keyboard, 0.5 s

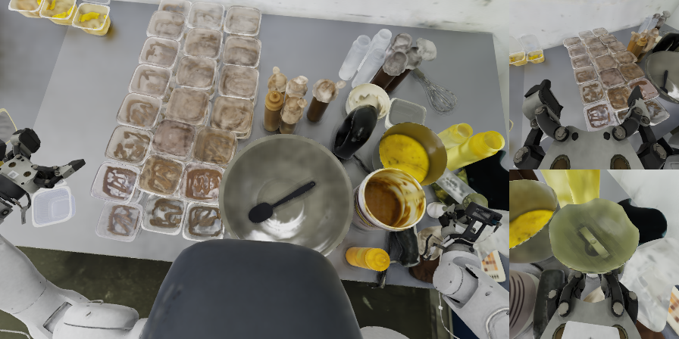R 599 810 100, 39 42 82, 90 0 -43, 14. L -427 564 209, 47 30 83, 87 -1 -49, 121. Camera 907, 0 97 26, 100 0 0

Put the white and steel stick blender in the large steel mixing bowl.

R> a3 r59 s12 k3 l1 x14
